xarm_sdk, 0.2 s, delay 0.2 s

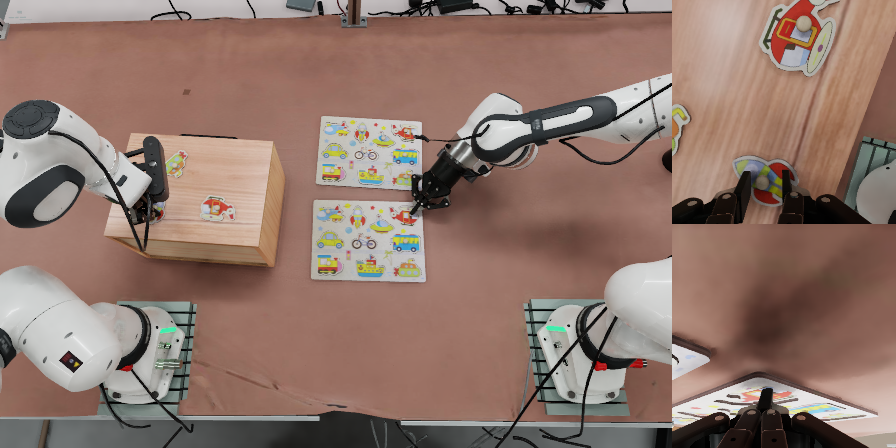R 323 -153 17, -54 54 -64, -71 -70 1, 0. L 259 453 231, 1 -2 -100, -97 -25 -1, 30. Camera -52 39 1041, 31 2 -95, 0 -100 -2
right.set_servo_cartesian([322.7, -153.0, 17.2, 179.3, 49.9, -46.0])
right.set_gripper_position(0)
left.set_servo_cartesian([259.3, 452.6, 230.7, -179.7, -1.4, -75.8])
left.set_gripper_position(285)

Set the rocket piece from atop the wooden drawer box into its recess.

right.set_servo_cartesian([327.5, -145.0, -3.1, 179.8, 50.1, -45.9])
left.set_servo_cartesian([263.1, 454.1, 223.2, -180.0, -0.1, -74.7])
left.set_gripper_position(281)
